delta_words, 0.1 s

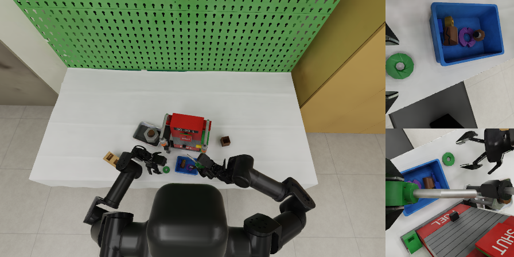R 63 1073 261, -47 80 37, 56 -5 83, 28. L -165 1195 282, 47 87 -16, -33 0 -94, 60. Camera 1249, 2 91 42, 100 -2 0

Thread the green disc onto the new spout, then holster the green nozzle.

R right 0 tipaway 0 close 28 L up 2 away 3 ccw 1 open 1
